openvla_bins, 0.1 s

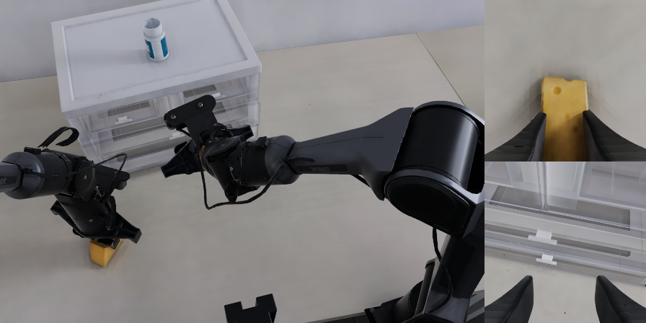R -81 -30 741, -31 -16 94, 88 -43 22, 45. L -251 143 755, 0 58 82, 94 27 -19, 24. Camera 730, 0 -57 -82

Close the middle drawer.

128 128 128 128 128 128 118 128 128 128 128 128 128 48
